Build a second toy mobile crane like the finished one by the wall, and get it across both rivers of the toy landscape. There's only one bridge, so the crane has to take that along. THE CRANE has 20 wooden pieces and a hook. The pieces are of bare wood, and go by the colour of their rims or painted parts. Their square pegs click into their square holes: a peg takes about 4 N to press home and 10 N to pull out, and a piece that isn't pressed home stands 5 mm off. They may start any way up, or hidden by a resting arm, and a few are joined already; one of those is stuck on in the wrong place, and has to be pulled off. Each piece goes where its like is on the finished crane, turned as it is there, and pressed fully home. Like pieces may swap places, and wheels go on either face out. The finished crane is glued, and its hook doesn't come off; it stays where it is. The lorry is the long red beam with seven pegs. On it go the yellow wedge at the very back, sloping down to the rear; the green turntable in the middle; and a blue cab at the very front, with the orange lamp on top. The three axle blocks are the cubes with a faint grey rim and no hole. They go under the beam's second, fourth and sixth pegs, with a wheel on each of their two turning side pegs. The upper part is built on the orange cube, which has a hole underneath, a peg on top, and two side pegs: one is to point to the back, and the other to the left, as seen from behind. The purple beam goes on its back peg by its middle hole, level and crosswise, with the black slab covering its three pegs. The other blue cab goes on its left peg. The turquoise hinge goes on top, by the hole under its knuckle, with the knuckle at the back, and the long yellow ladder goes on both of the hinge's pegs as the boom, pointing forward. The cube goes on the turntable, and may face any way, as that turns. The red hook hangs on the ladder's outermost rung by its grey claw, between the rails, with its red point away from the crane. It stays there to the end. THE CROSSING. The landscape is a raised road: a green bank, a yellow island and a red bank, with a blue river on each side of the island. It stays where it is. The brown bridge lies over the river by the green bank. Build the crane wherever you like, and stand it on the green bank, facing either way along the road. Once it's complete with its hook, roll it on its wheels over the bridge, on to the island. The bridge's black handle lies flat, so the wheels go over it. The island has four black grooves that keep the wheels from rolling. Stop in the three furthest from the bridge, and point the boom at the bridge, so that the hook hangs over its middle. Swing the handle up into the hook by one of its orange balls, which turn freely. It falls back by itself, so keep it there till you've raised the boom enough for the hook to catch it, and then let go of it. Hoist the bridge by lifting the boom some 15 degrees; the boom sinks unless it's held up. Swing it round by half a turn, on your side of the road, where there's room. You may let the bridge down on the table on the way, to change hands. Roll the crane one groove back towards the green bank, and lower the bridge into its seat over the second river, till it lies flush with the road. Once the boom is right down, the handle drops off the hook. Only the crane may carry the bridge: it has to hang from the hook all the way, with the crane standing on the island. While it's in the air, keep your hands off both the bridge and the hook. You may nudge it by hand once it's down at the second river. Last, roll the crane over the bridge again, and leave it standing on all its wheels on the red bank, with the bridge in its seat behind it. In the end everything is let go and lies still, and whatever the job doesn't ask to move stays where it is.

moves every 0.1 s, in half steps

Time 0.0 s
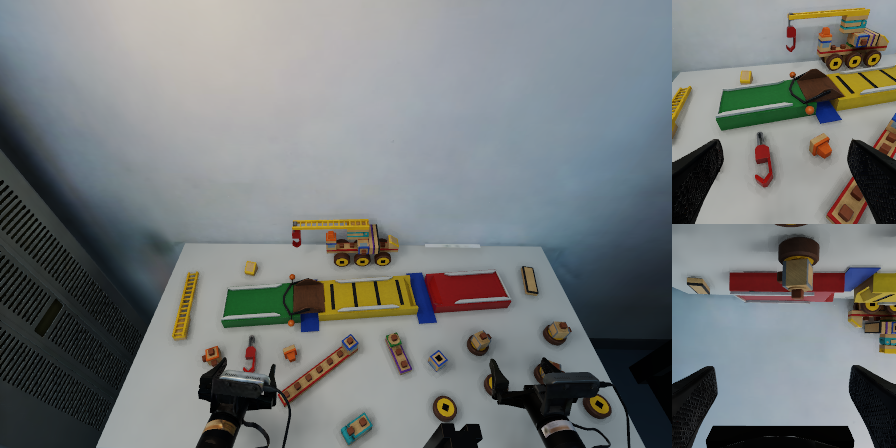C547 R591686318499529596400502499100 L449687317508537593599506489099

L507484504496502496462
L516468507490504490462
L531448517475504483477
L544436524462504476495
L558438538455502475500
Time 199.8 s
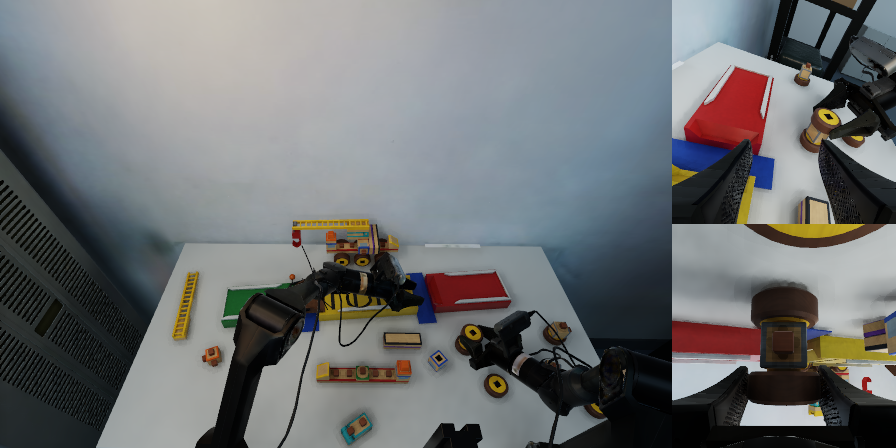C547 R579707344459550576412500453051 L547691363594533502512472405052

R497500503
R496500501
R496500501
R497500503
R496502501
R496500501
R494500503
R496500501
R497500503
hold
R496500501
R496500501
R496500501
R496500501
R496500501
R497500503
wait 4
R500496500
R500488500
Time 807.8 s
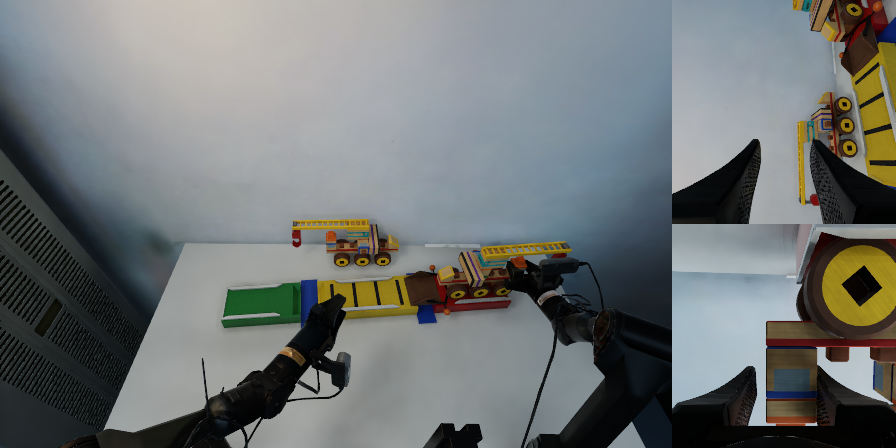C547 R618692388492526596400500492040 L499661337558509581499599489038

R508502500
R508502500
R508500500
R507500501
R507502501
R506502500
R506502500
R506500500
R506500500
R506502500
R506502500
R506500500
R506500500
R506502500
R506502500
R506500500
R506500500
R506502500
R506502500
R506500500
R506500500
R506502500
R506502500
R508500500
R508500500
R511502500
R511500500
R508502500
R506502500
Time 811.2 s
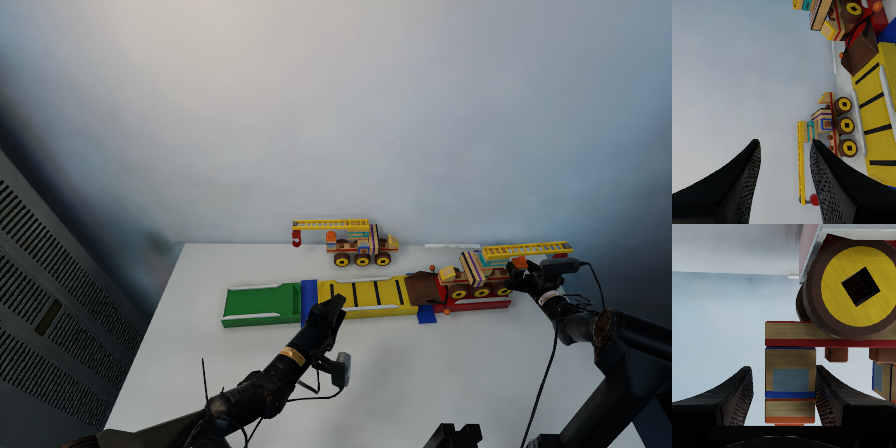C547 R619693388492526596400501492046 L499661337558509581499599489038

R503494466
R506484446
R508478432
R506482446
R503480452
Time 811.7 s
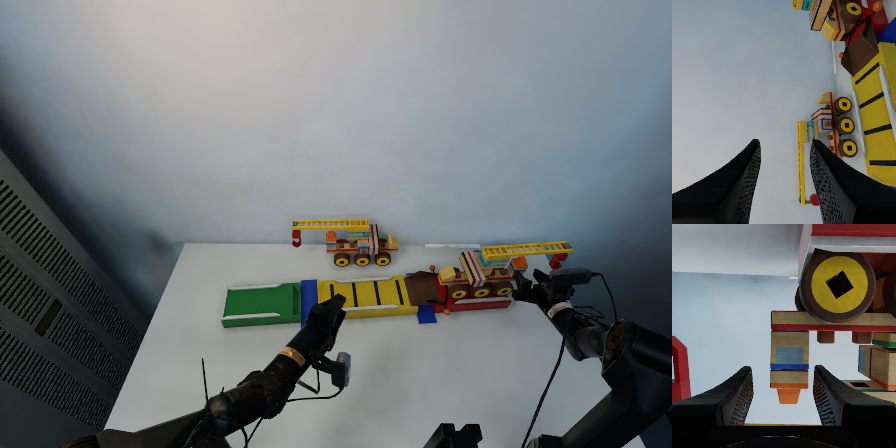C547 R620690378493526596400501493046 L499661337558509581499599489038

R501478456
R501478456
R501480462
R500486472
R501482467
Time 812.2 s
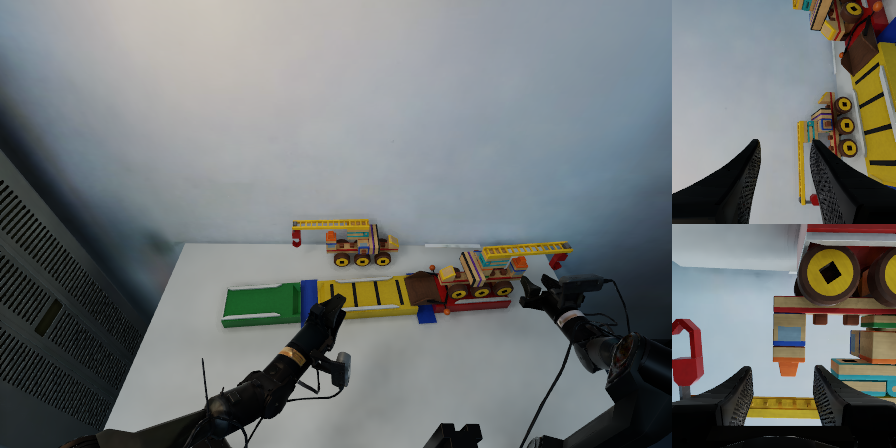C547 R620686371493526596400502492046 L499661337558509581499599489038

R501478459
R501482467
R497492480
R497498492
R497498494
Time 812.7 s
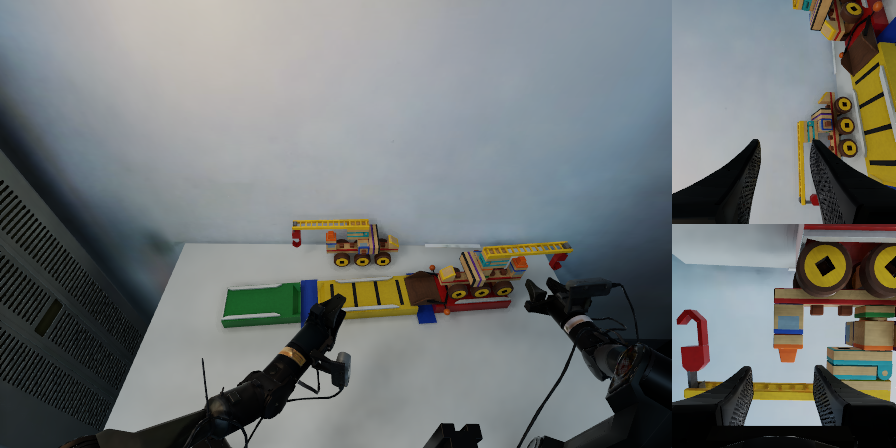C547 R621683367493526596400501492046 L499661337558509581499599489038

R499498496
R499498496
R499498496
R499498496
R499498496
R499498496
R499498496
R499500496
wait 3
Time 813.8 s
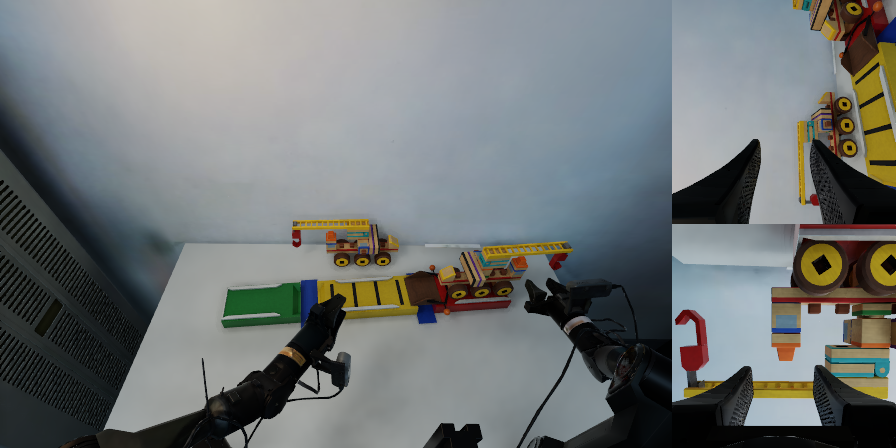C547 R620683367492525596400500492046 L499661337558509581499599489038

hold
hold
hold
hold
hold
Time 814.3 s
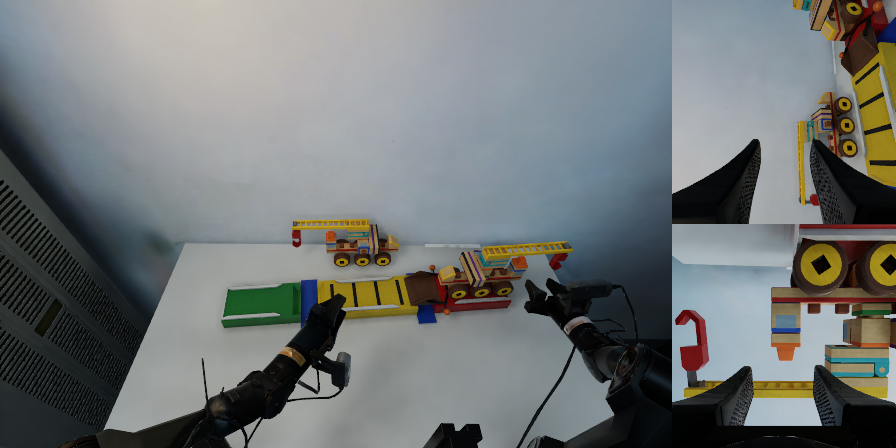C547 R620683366492525596400500492046 L499661337558509581499599489038

hold
hold
hold
hold
hold
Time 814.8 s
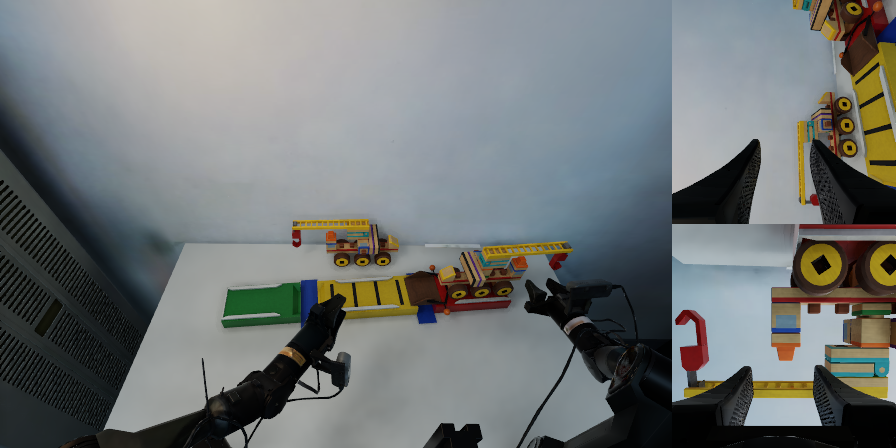C547 R620683366492525596400500492046 L499661337558509581499599489038

done
